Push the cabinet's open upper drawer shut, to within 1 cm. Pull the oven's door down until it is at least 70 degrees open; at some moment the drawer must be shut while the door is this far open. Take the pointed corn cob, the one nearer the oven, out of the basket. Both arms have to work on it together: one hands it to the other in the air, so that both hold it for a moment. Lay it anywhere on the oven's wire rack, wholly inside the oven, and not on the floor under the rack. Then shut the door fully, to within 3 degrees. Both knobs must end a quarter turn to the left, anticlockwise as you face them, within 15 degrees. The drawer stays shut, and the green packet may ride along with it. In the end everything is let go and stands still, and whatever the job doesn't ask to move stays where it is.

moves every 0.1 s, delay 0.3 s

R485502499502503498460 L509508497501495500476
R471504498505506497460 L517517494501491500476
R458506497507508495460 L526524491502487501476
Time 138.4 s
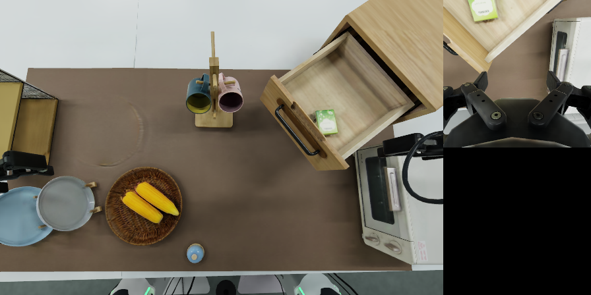C580 R596600264503600495600497494088e602555151 L401603250499600491593504538087e407557139

R467505495506506496460 L524519492503489500492
R468504493507507495460 L526519490504488500500
R469503493508508494460 L526520488505487500500
R464504492510509493464 L528524487505485500500
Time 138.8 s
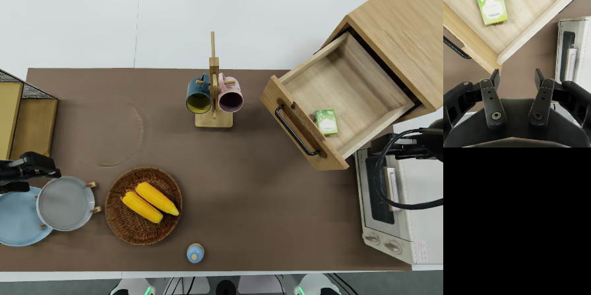C580 R588601265504600498599495490052e601555150 L405608249499599490589505544063e408557138

R473503493508507494480 L523519488504488500500
R471504492508507495493 L522522489504489500500
R470504493508508495500 L521526490504489499500
R465505494509510494500 L523531490504488499500
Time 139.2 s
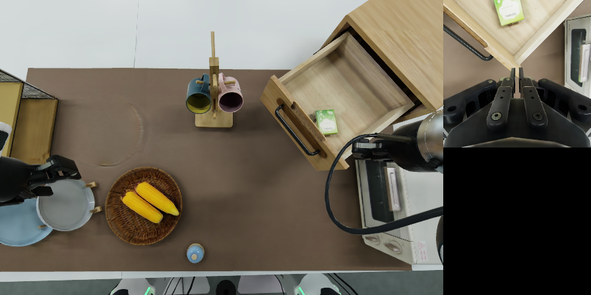C580 R576602264509600503598492482004e599555148 L411614247499600492583505555064e409556134

R474503494508507495500 L519524491503491499500
R472506496508507494500 L518528491503492499500
R471509498509509494500 L519531492504491499500
R470511499510509494500 L519534492504491499500
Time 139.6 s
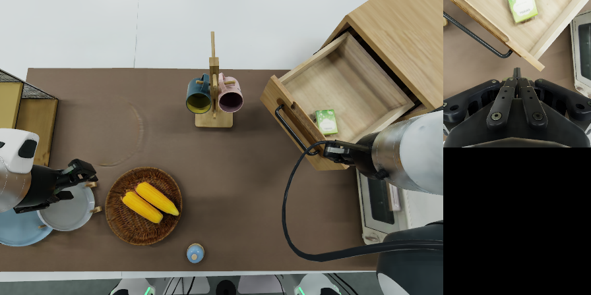C580 R566604263512599508596490475000e598554146 L416621245499600493578505562064e410556130

R471520503510510494500 L520539491504490500500
R476528508510510493500 L520541490504490500500
R481532511509510493500 L519540490504490499500
R486538515509510494500 L519539490504491499500
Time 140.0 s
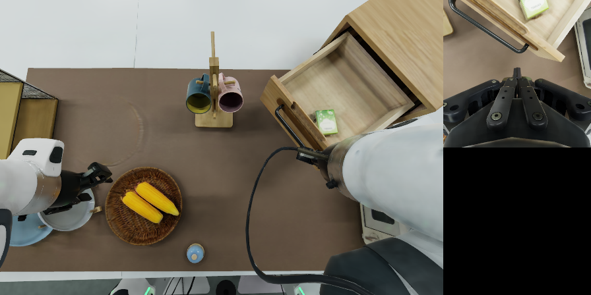C580 R555606261519597515593487466000e596555145 L421632244499600494573504569064e410556128

R490541517509510494500 L518538491504491499500
R492544518510510494500 L519538491504490499500
R496531513508507496500 L515526493503492499500
R500525513507505496500 L515528493503492499500
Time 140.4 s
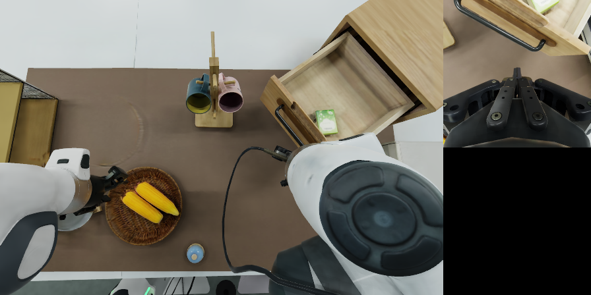C580 R548616264526594520588485456000e593555148 L425645242499600496567504574064e411556127

R505519515506504497500 L516531495503492499500
R507518516506504497500 L518535495503491499500
R516513521505503498500 L515526496503493499500
R526508525503502498500 L511515498502496499500
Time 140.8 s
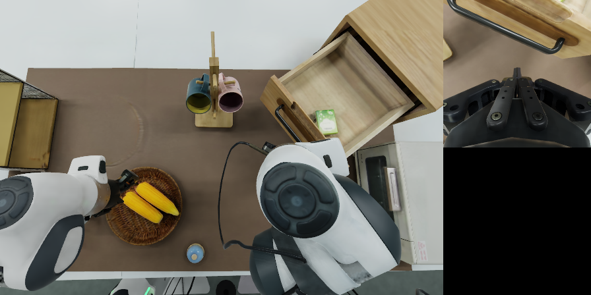C580 R547627268532592524584484448000e591556152 L429655240499600497561503579064e412556127

R536503530 L508505501502497499500
R540500533 L506500502502498499500
R532499528 L506499502502498499500
R533497529 L506499502
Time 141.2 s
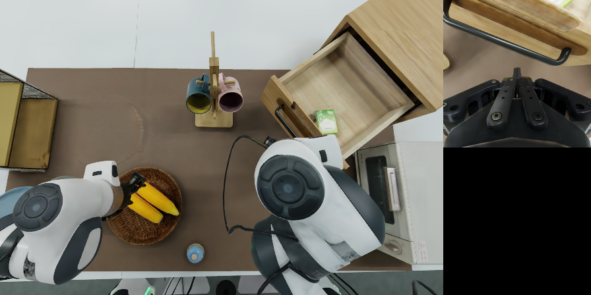C580 R551631273534590525582485445000e591557154 L432663238499600498557502582064e412556128

R536496532 L505499501
R538496534 L504499500
R542496537
R544496539
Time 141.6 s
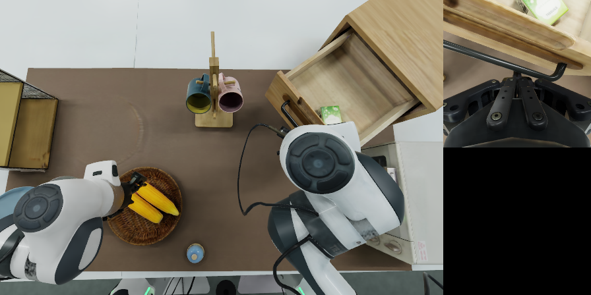C580 R559632278534590525581485444000e592558156 L432663239500600499556501583064e412556128

R542496538
R542497539
R542497539
R539497537
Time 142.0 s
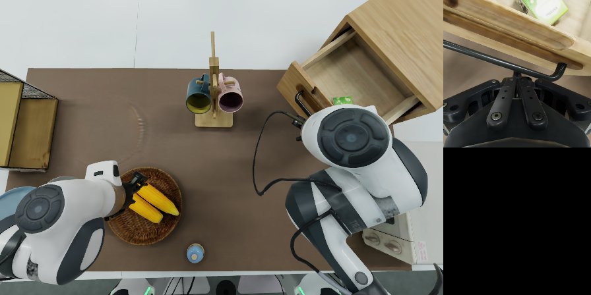C580 R570632287534590525581485444000e594559160 L433663239500600500556500583064e412556128

R540497538
R541497539
R539496538
R540497539
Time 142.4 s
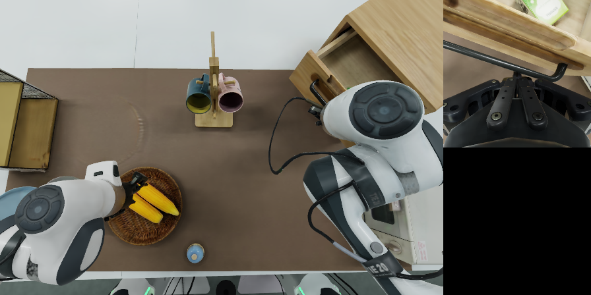C580 R581632295535590525581484444000e595560164 L433663239500600500556500583064e412556128

R539497539
R536497537
R526497530
R522497527
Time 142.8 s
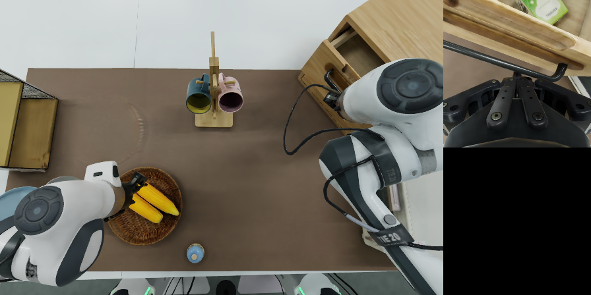C580 R592632303536590525581484444000e596563170 L433663239500600500556500583064e412556128

R519497524
R518497523
R516496520
R515496518
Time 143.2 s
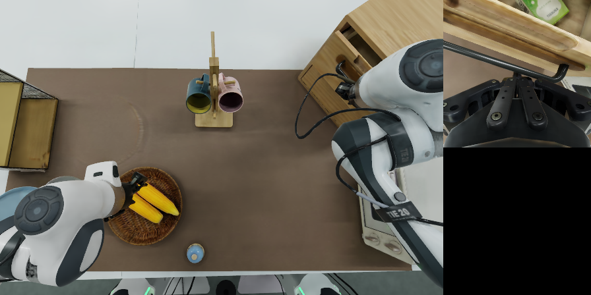C580 R600632310536590525581483443000e598565175 L433663239500600500556500583064e412556128

R513496517
R512496516
R512496516
R512496515
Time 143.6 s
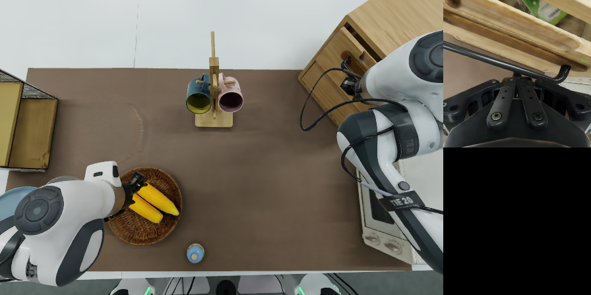C580 R604632313536590525581484444000e598567177 L433663239500600500556500583064e412556128

R512496515
R510496513
R508496511
R506496509
